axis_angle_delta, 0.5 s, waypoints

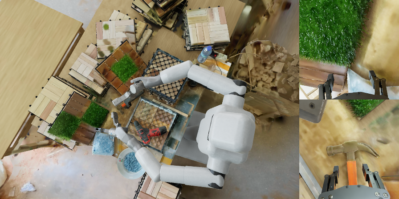R 603 -31 40, 33 43 -84, 79 -62 -1, 49. L 699 189 45, 69 10 -71, -71 -10 -70, 72. Camera 364 106 1470, 5 -16 -99, -96 -29 0

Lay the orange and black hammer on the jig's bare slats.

right position: 0.1 0.1 -2.6; rotation: -0.92 0.38 0.03 0.5; gripper: 4.8
left position: -0.6 2.1 -0.1; rotation: 0.83 -0.50 0.24 0.2; gripper: 7.2
